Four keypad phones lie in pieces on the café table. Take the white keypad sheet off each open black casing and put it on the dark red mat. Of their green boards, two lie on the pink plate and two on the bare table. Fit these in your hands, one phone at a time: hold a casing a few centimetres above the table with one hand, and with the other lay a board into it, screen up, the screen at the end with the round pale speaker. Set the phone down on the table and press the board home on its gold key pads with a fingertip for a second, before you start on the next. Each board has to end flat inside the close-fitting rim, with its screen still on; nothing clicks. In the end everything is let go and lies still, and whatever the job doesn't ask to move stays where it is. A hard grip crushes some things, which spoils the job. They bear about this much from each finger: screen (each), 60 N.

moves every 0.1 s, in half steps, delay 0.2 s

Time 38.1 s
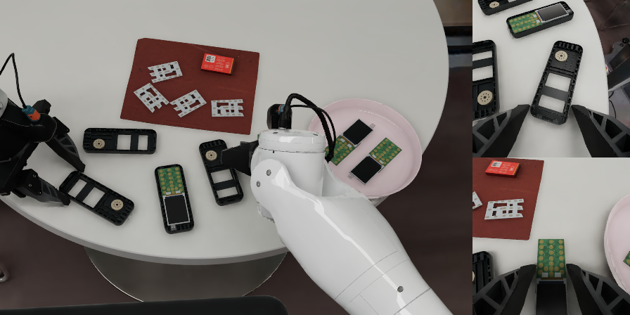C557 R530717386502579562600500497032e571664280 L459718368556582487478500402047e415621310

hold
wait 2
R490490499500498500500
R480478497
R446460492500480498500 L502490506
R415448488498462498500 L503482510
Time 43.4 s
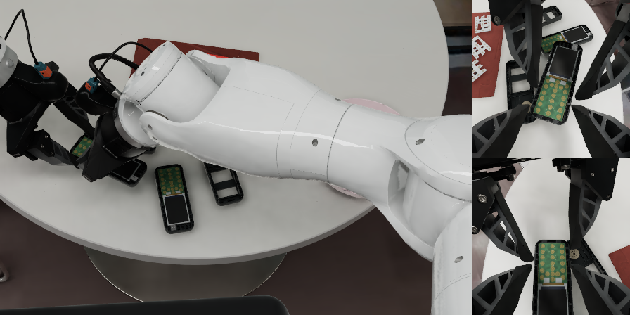C557 R467705376453585524546500589041e561626321 L463708378556582490482500402047e421619313

R520482495500498498500e518472505 L484522467500504500490
R558480506503486488500 L475538454500504500490
R588482508503474480500 L471546454500504500490
R619492524506464472500 L480540467
R628502531506456468500 L487530483
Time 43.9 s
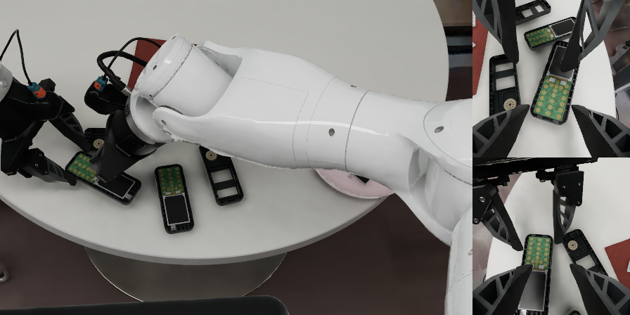C557 R473702374456587521539498592040e564620322 L460713372557582489479501402047e416619311

R636508538506456466500 L494514494
R634506535508456466500 L496508498
R634506533508456466500 L498504500500500500514
R632506531506456466500 L496502500500500500509
R632508531506456466500 L500502498498500500505
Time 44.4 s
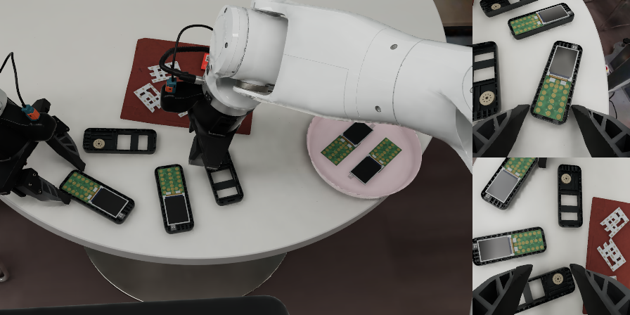C557 R504703380474596510495488599040e569605323 L459717369557582488479500402048e414621310

R630508529506456466500e512490495
R630508527506456466500e517496493
R629510525504458468500
R627514523504460468500
R623514523504460470500
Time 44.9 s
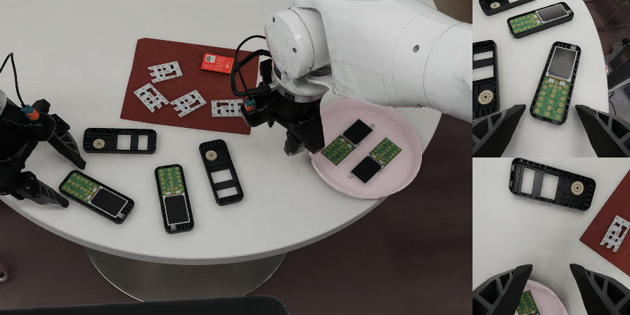C557 R537706387500599510450491586040e571600322 L458718369557582487479500402055e415621310

R591520514503474480500
R561524510503490490500
R528516502
R512506499
hold
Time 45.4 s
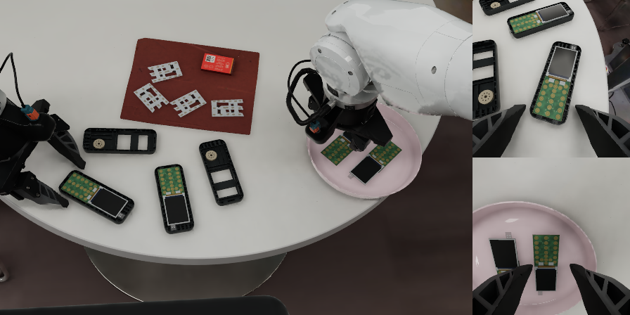C557 R559710391514598515429500570040e573600321 L458718369557581487479500402055e415621310

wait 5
L500486500
L500472500
L496472502
L494482504
L498492500502500502460
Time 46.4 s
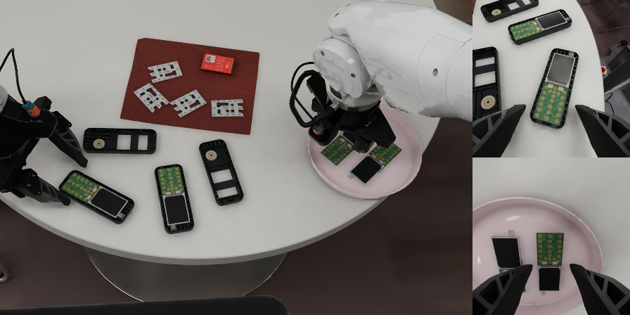C557 R560711391515598515429500571040e573600321 L459715368557581487478499402055e413620310

L500498498502500502460
L500504498500500500460
L498508500500498500478
L500512498500500500495
L500514498
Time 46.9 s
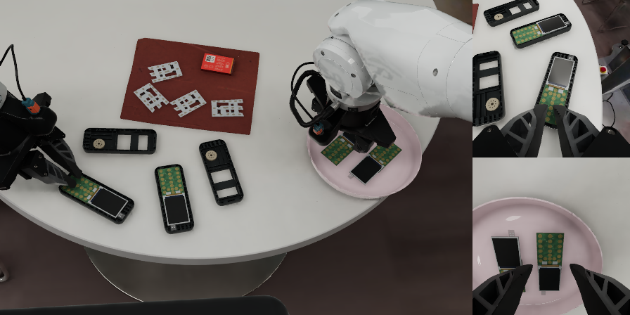C557 R560711391515598515429500571040e573600321 L460713368557581487478500402006e411618310

L498514498
L500514496
L500512496
L498510496
L498510496
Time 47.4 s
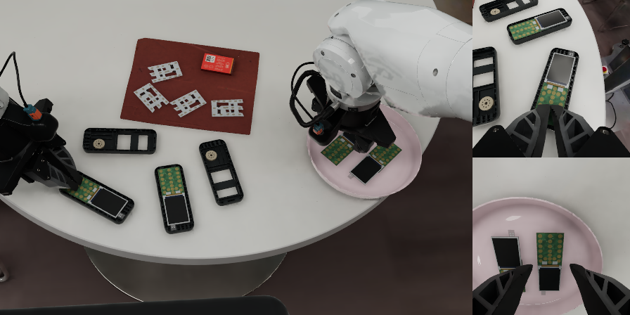C557 R560711391515598515429500571040e573600321 L460716368557581488478500402000e413620310

L496510496
L496508496
L496508496
L496510496
L496510496
L496508494
L496508494
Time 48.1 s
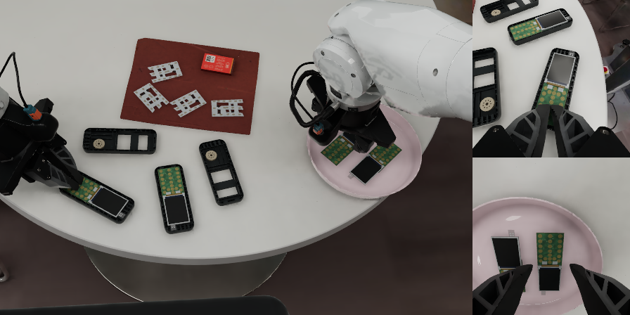C557 R560711391515598515429500571040e573600321 L460716368557581488478501402000e413620310

L496508494
L494508494
L494508494
L494508494
L494508494
R500500500491500507500 L494496494
R502500500483500517500 L494484494
R504498504481502519500 L497478516500490502500
R500500504481500519500 L501478540500482502500
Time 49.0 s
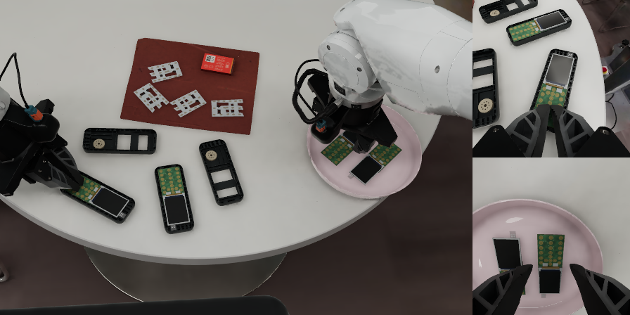C557 R560711391510599510429500570040e573601321 L460716367557581487478500402000e413620310

R496502504489500511500 L511484575500462500540
R498504502 L517490601502444502540
R494502498 L517496579502454500540
R496500498 L514498553500470500525
R496500498 L504502528500484500511
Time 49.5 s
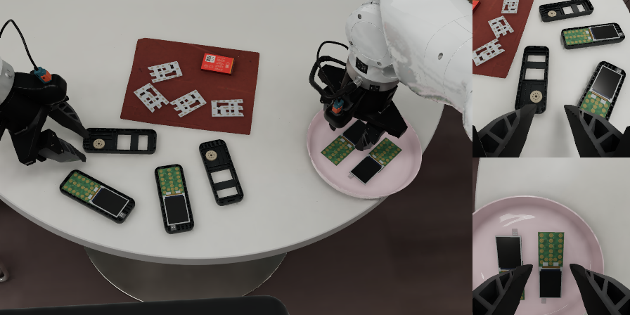C557 R561711391500600500429500571040e570607322 L462712383557582505509500400037e414619311

R496500498 L503500508e500510498
hold
hold
L496502500
L496502500
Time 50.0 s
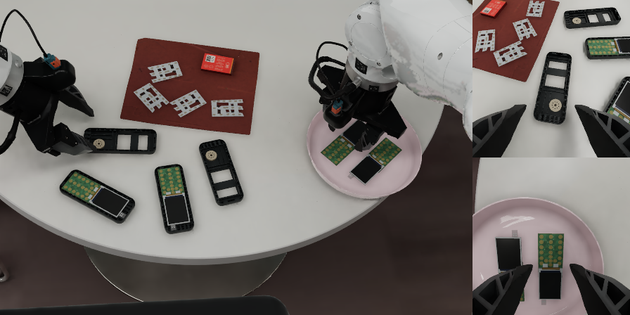C557 R560711391500600500429500571040e570607322 L464712389557582511519500402055e417621311

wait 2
R500514500 L498514500
R502528500 L498526500
R502532498 L504530498
R502528498 L506526498
R502518500 L506516498
R502510500 L506510498
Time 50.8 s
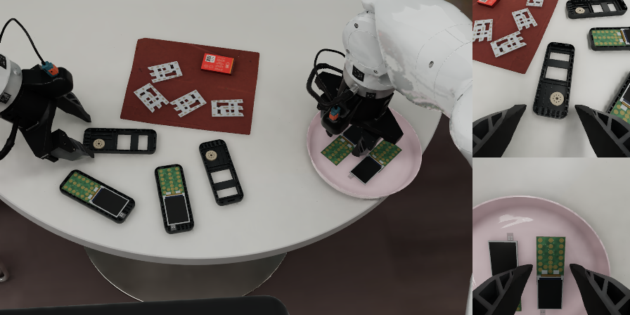C557 R560714391500600499429500570040e569610323 L462716389556582512520500402055e419623311

R502504500 L506504500
L506500500
L506498500
L506498500
R504500500502500500486 L506498500500500500477
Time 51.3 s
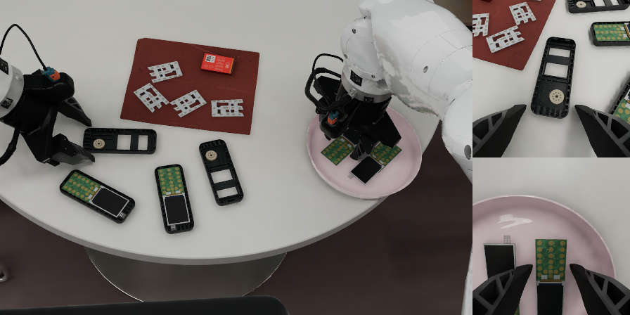C557 R560717391500600499429500570040e568611323 L462718388556582512520500402055e421625311

R502500500502500500486 L506496500500500500477
R504500498500502500493 L502496502500500500487
R502500500500500500494 L498498502500500500489
R502500500500500500494 L500500500500500500489
R500500500500500500495 L504500498500500500489
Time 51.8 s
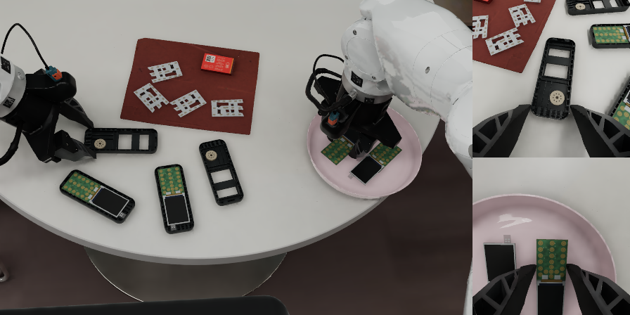C557 R560717391500600500429500570032e568611322 L463718388556582511520500402044e421625312

R500500500500500500505
L496500502
L494500502
hold
hold
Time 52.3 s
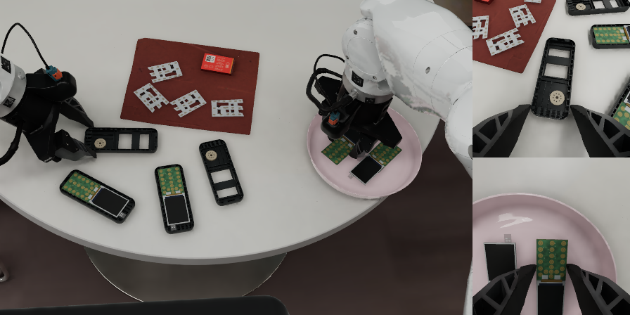C557 R560717391500600500429500570032e568611322 L463718389556582511520500402044e421625312

hold
hold
R498486500 L503490492
R498474500 L505480484500502500490
R475452490502482498500 L511466455500518500490
R453438479504466498500 L517460431500532500490
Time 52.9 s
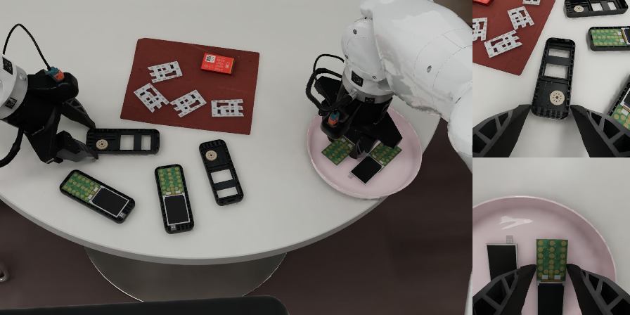C557 R560715391500600500429500570032e569609322 L464717387556582511520500402044e418623311

R422448467506446500500 L524466409500550500490
R409468458506434498500 L529474400500562500490
R397480447504428498500 L526484420500550502490
R397482449506428498500 L518488445502534502490e492498495
R397482449506428498500e492480499 L508494472500516500490e492506493
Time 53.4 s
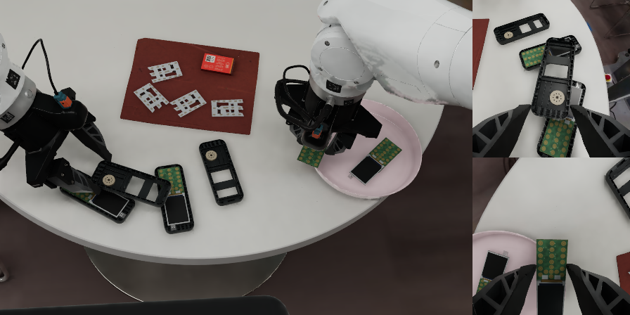C557 R544706383501600504406500534032e573596321 L470709367557582489481500402044e410616309

R397484447504428496500e488488503 L505498492
R395484449504430498500
R395484449504428498500
R395484449506428498500
R395484449506428498500
